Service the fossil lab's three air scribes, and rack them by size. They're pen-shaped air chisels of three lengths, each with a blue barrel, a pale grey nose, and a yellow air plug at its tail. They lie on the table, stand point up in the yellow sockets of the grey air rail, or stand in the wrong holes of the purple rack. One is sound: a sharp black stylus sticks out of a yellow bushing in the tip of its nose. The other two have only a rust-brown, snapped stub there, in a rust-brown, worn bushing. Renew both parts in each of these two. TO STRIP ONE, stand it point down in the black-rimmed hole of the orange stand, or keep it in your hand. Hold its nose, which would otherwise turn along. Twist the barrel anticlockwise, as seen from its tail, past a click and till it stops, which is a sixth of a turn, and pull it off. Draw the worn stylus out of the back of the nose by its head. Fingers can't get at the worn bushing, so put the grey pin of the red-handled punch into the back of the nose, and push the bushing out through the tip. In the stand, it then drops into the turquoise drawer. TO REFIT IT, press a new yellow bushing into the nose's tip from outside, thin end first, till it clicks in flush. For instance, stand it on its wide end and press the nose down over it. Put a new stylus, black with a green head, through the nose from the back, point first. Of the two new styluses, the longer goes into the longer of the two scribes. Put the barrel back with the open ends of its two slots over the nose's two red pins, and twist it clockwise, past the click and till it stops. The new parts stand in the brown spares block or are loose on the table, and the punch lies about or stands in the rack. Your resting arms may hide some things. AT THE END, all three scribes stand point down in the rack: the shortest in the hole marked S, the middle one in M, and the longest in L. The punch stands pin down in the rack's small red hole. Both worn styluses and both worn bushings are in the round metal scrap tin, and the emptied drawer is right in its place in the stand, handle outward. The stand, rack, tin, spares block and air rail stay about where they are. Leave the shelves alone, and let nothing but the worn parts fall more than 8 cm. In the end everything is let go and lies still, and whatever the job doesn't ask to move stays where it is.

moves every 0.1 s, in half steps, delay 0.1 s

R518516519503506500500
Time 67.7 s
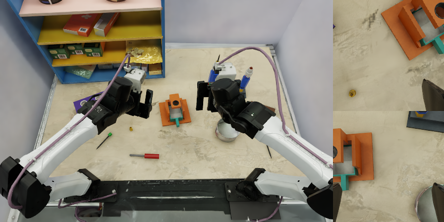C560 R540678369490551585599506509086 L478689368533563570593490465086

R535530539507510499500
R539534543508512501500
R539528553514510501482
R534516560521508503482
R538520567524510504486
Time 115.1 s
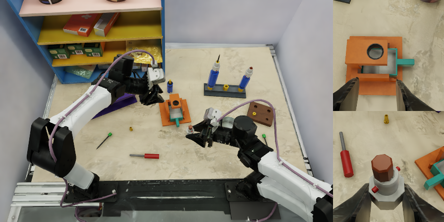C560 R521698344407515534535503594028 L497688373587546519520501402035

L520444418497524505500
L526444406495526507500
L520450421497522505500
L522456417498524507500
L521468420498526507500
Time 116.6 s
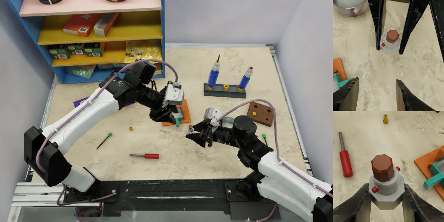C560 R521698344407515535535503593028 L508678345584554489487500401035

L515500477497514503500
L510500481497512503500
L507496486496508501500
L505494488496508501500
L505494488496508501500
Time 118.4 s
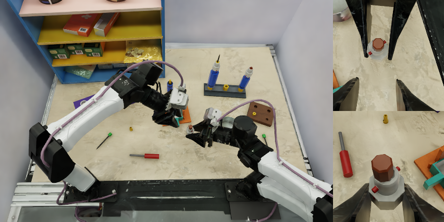C560 R521698344407515535535503593028 L510679342581555481479498402035

L541508502
L533510509502492499500
L529512513503490497500
L520512512503490500500
L516516513503490500500
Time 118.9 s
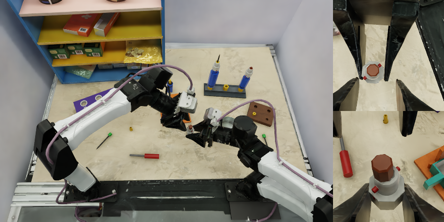C560 R521698344407515535535503593028 L517679339582553479476498403035

L513524510501490504500
L515528508501492504500
L515534506499492506500
L514534507499492506500
L508530509499490506500
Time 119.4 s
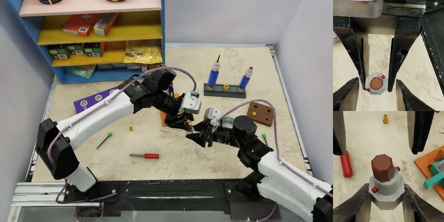C560 R521698344407515535535503593028 L520679339583552479476499403035

L503526510499490506500
L501524510499490506500
L499524508499492506500
L498524507499492506500
L496524508499492506500
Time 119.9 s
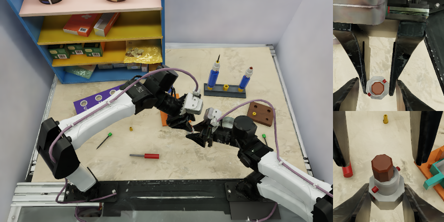C560 R521698344407515535535503593028 L521680339583552480477499403035

L498522507499492506500
L499512506500494503500
L501504504
hold
hold
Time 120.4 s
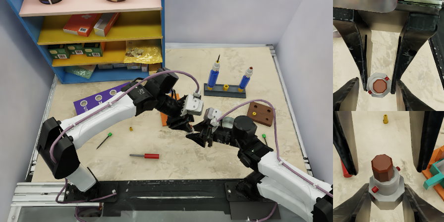C560 R521698344407515535535503593028 L521683340582554483481498402035

hold
hold
L499498498500502500465
L499498498500502500465
L499498498500502500478
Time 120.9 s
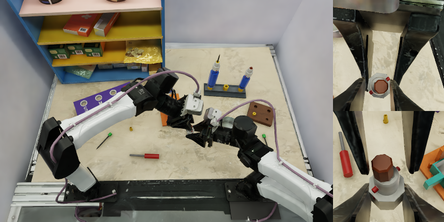C560 R521698344407515535535503593028 L521683340582554483481498402018

L499498498500502500489
L499498498500502500489
L499498498500500500489
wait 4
L499482498
L499468498
L499450498
L500438500
L500430500
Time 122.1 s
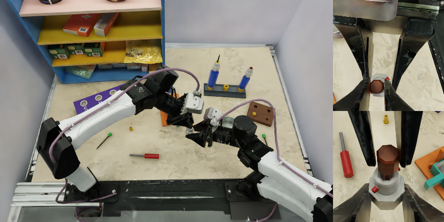C560 R521698344407515534535503593028 L521680340582554483481498402012

L500426500
L502424499
L500426497
L481456503493498504490
L462488508490494503490
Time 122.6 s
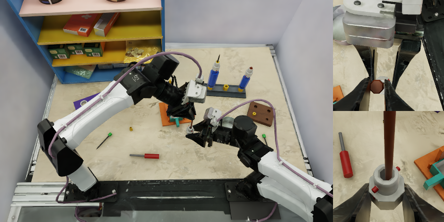C560 R521698344407515535536503593028 L522665341583553484481500402012

L439526512484492506490
L423546517483490504490
L424542512486492499490
L428534508491496495490
L434528508494498492490
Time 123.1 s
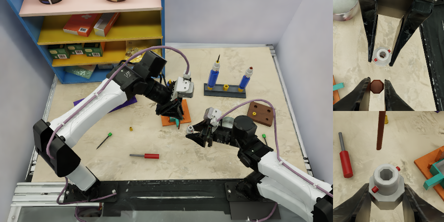C560 R521698344407515535536503593028 L511673344581557484489488401012

L438530513495498491490
L464538532488494492490
L493540545482490491490
L516528544484490490490
L544528547481490493490
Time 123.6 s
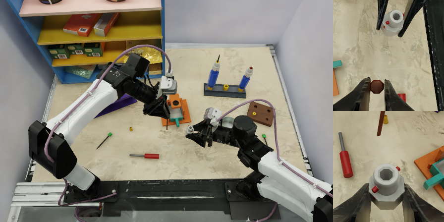C560 R521698344407515535536503593028 L502680350582555486495481402012

L564522546479488494490
L579514548479486494490
L593500550481486493490
L599488550485486492490
L596486553488484492490
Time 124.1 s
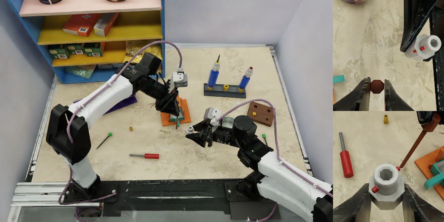C560 R521698344407515535535503593028 L513687357583553483502467406012

L596490553488482495490
L596498550486480496490
L595498548486480496490
L597502544486480496490
L597502544489480496490
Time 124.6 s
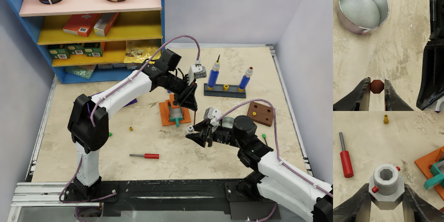C560 R521698344407515535535503593028 L530689364585551484508457410012

L598502543491480495490
L599506540491480495490
L599510537491480495490
L596510537491480495490
L589516535489480493490
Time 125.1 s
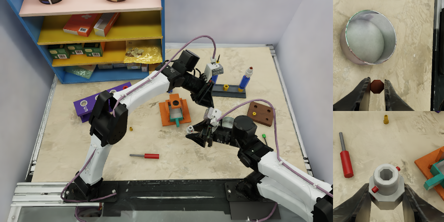C560 R521698344407515535535503593028 L546694368585550486516449415012

L578516531489482493490
L566514529491482495490
L557506525492484494490
L544494521496486493490
L537492516499488493490
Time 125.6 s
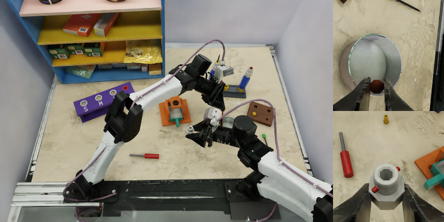C560 R521698344407515535535503593028 L558701371586550487522442422012

L532492513501488492490
L530496514501488492490
L529502513501490492490
L526512509499490496490
L524522506497490497490
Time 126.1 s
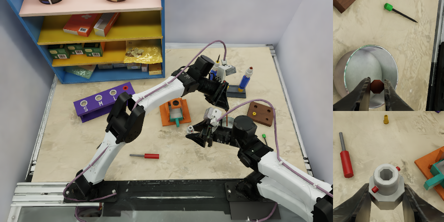C560 R521698344407515535535503593028 L561700371588547490524439424012

L522528505496490498490
L518524506496492498490
L515516508500494497490
L511510509502494499490
L511506509503494497490
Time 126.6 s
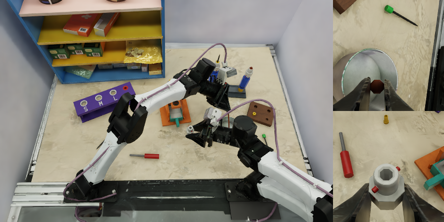C560 R521698344407515535535503593028 L563703371588547490526437427012

L509506511503496497490
L509506508503496497490
L508506506
L507506505
L504506502
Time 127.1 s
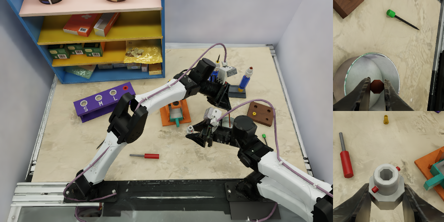C560 R521698344407515535535503593028 L564703372588546493526438426012

L501504502
hold
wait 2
L499512490501502502490
L501524479503504503490
L501536470
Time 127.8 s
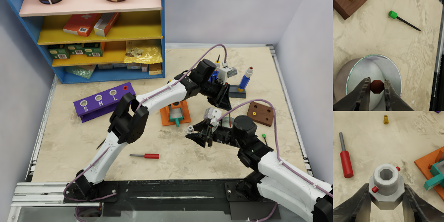C560 R521698344407515535535503593028 L564705372588547493527438427012

L505534465
L507522471506502498490
L509504480508502494490
L509488489508500491490
L509472498509500489490
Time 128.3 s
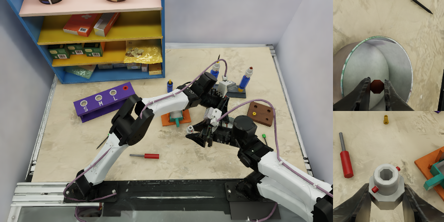C560 R521698344407515535535503593028 L564717365586551490529437428012

L506474498509500492490
L503478495508500494490
L502484490507500496490
L500488487506500498490
L500494484
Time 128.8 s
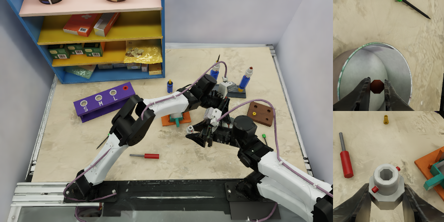C560 R521698344407515535535503593028 L566717364588547491526437427012

L497496484
L494496487
L494496490
L492496491502500506490
L492496491502500506490
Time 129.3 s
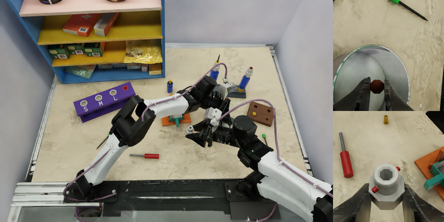C560 R521698344407515535535503593028 L567717363589545491524437426012

L492496491502500506490
L491496489502500506490
L491496492
L491498495
L493498501
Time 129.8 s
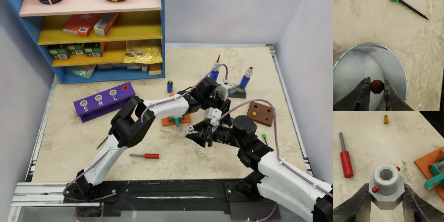C560 R521698344407515535535503593028 L567717362588547492526439426012

L494498502
L497498503
L498498504
L498498504
L498498504
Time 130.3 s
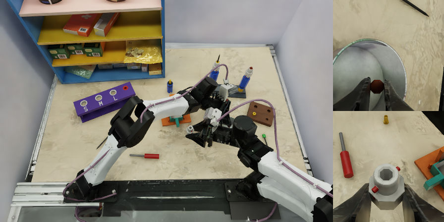C560 R521698344407515535535503593028 L566717362587548492527439425012

L498498504
L498498504
L500498503
hold
L500498500499500498516
L501498502499500498516
L500498500500500500515
L507488502
L509484505502500493500
L509484505502500493500
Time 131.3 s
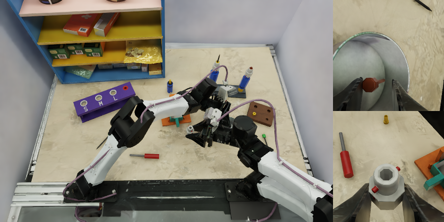C560 R521698344407515535535503593028 L565718361586550491528439426027

L508484506502500493500
R501482476500494500490 L501476507502500493500
R502464452500488500490 L493466511502498493500
R502458446500486500490 L489464512
R500446435500482500490 L485458510502500496500
R502442433497480497490 L481454505
R503432425497478497490 L476458499
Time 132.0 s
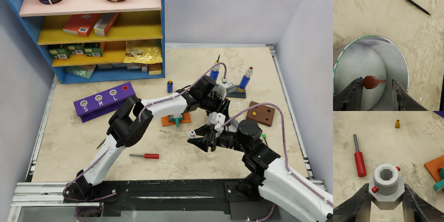C560 R522693337405513530530502595028 L564715363587548493528439425027

R503442438497482497490 L479468494
R504444436497482497490 L473482486502508512500
R505448434495482494490 L468494477502512522500
R507440424495480494490 L464502473504516530500
R507446440497484497490 L472492479504514523500
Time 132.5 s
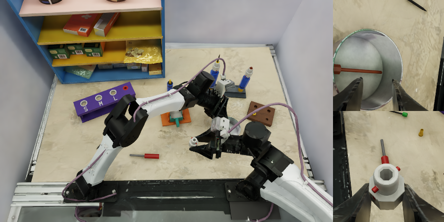C560 R521683326403513518519503598028 L561711363585552491528441424027

R511444441500488497490 L461492481508514525500
R511446441499488496490 L446504472507514530500
R511436429496486495490 L432508465508516535500
R510442447497490497490 L446496472507512528500
R514442452499494498490 L438488469511514525500
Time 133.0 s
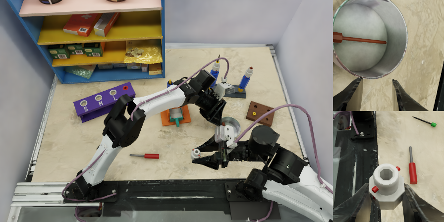C560 R522673313401512504505502600028 L553713359575564486530447421027

R516444450496494495490 L429486465512516527500
R516436438496490495490 L416494455513518531500
R513442453497494500490 L402506449511518538505
R511464485 L393522441510520544505
R507490512496512495490 L396530441507520543500
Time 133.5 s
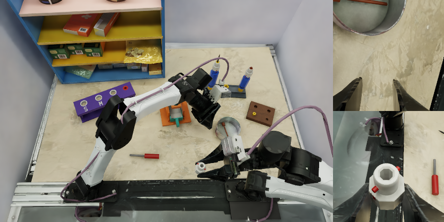C560 R523664301401512492492501600028 L542709355565574486530458414030

R507494515496512495490 L395534439506520545500
R506488510497508497490 L393532441506520545500
R505486506499506498490 L393528443507520543500
R504484505 L392526442509520545500
R503484503 L389524442509522545500
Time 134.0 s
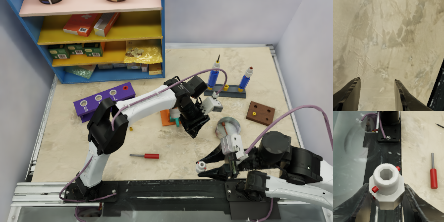C560 R523664302401515496496502600028 L526713346547587484528468410032

R503490500 L394524445507520543500
L390526446507520546506
L388528447508520548506
L398526452507520546500
L401524453507520546500
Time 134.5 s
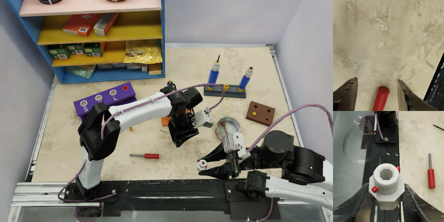C560 R524663302401514497498503600028 L511716338526595486524480405037

L406522459509520545500
L407522460509518545500
L425514469504514536500
L434512474505514537500
L440512477505514537500
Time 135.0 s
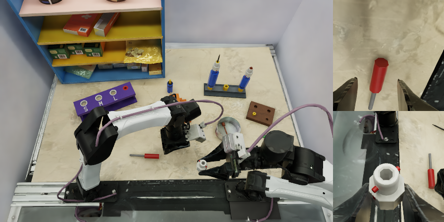C560 R524663302401514497498503600028 L500720333508599490517489402037

L438514476505516540500
L441516476502514540500
L441520479502514543500
L442524481503514547500
L442528481503516550500
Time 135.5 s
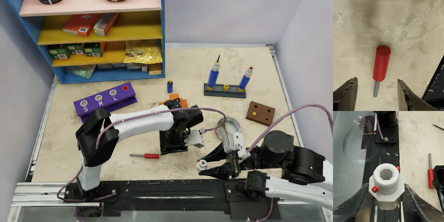C560 R524663302401514497498503600028 L497720332497600496512497401037

L449526483502514546500
L454520489504518551500
L459516495508520556500
L465512495507518549500
L464508494504512539500
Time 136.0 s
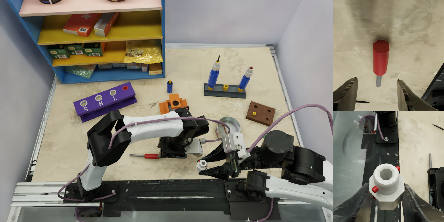C560 R524663302401514497498503600028 L494724330479598501503502400037

L461498496502506530500
L463494500499502524500
L466496497498502523500
L471498496498502523500
L473498496498502520500
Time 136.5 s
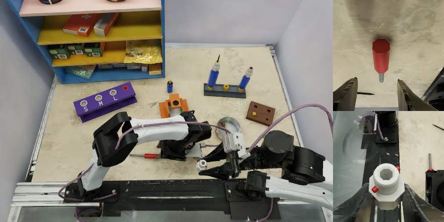C560 R524663302401514497498503600028 L493724330472596504500504400037

L478500495497502515500
L482500494498500510500
L491498495
L496498495
hold
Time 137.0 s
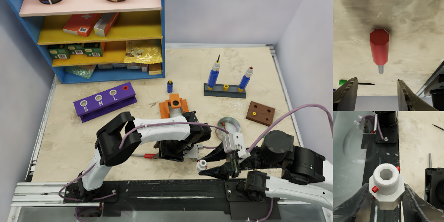C560 R524663302401514497498503600028 L490724329465594503499503400037

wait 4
L496520498500502500500
L493536498499504498500
L490540498
L491542502
L497538505
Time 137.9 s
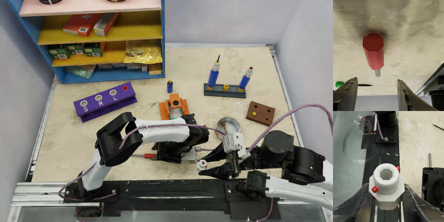C560 R524663302401514497498503600028 L487727328463593502498502400037

L499536508
L499530508
L498526510
L495528509
L492530509
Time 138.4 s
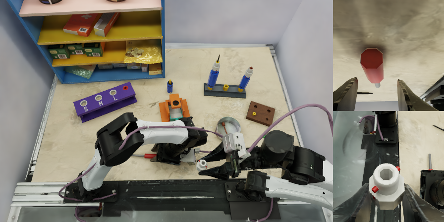C560 R524662302401514497498502600028 L487731328464593503498502400037

L494530508
L495528509
L496524508
L496520508
L496516508
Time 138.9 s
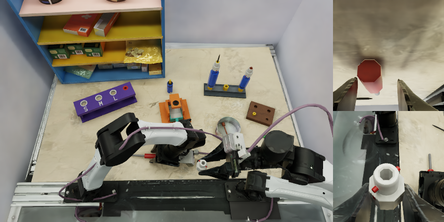C560 R524662302401514497498502600028 L486734328465594503497502400037

L495514509
L494514508
L495510507
L497508505
L500502503
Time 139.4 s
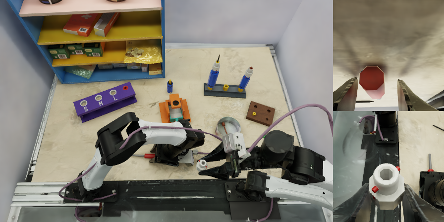C560 R524662302401514497498502600028 L486735329465594503497502400037

hold
hold
hold
L500498500501500502462
L500498500501500502462
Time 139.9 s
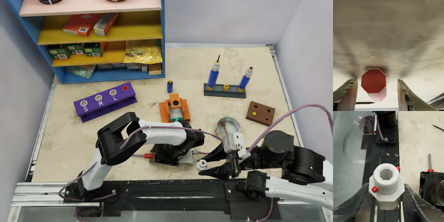C560 R524662302401514497498502600028 L486736329465594503496502400031

L500498500500500500475
L500498500500500500482
L500498500500500500482
L502500499500500500482
L499498498
L499500498
L500498500
hold
R513506525503512497490 L500484500
R529512551506522495490 L500470500
R543520571508532491490 L500462500501496492490
R553530573510530487490 L502454499500492482490
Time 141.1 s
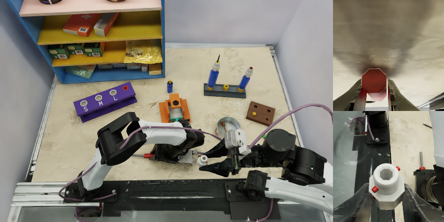C560 R526662308401514507508501600028 L485735329464593503496502400019

R541530536506514485490 L506454501502492477490
R537536529506510485490 L508448501502488465490
R539540528504508486490 L516452500501486457490
R531532518504504489490 L516464497500488463490
R536544530503510487490 L527460501501488460490
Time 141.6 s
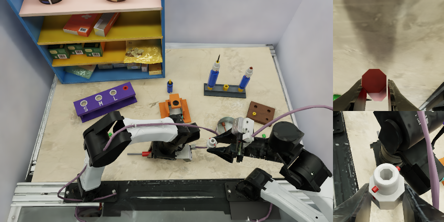C560 R534666322407518531530495595028 L484729329475597503501504400019

R530554524498506486490 L535458502501490457490
R530560527498506486490 L534460503499488459490
R535574539496512485490 L539450506500488456490
R531586537493510485490 L549444512500488456490
R529592538490510485490 L551442512500488456490
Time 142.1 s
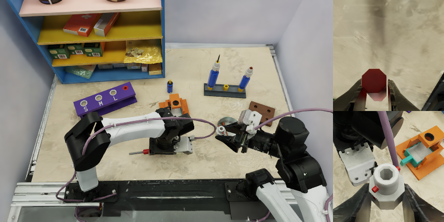C560 R542670332414520547545488588028 L486722331492600503508504400019

R530594542490514488490 L564436517500488453490
R531594547491514489490 L577426524502486449490
R531590550492516491490 L587416529505486446490
R532586551495516491490 L596410534505486444490
R531582552496516493490 L596406534505486444490
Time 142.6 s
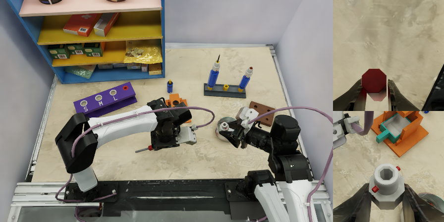C560 R549683342424528558557487581028 L493715333510600503514501401019

R532584554498518491490 L598404536504486445490
R535586557498520491490 L599402537504486445490
R536586556498522491490 L602398538504486445490
R537586557498522491490 L603400539504486445490
R538586555498522491490 L604402541504486445490
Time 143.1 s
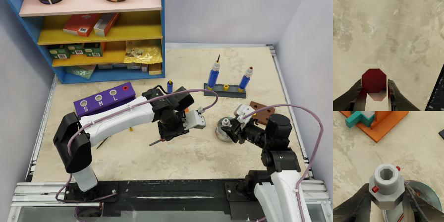C560 R555697351433531567566486574028 L505703339531595506522499402019

R536584553499522493490 L606408542502486446490
R535582551499522493490 L607412544502486446490
R525558536502516496490 L588432534501490457490
R516534523503512497490 L589428535501492455490
R509514508503506500490 L593422537503492453490
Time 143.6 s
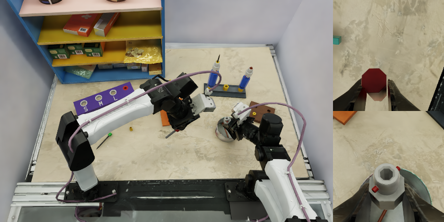C560 R561710360443537573574484566028 L516693345548587510529496404019

R503508500 L604410543503490448490
R502516493 L612404550505488444490
R499520490 L615402550505488441490
R498522488494500502490 L608406548505488444490
R497518490 L611406548505488441490
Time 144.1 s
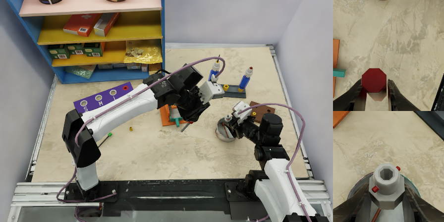C560 R562710362444534576575482563028 L529685351562577515534490407019

R498510494 L613402551506488438490
L606402549507490440490
L608400548509490435490
L605400545509490433490
L589406535510492440490
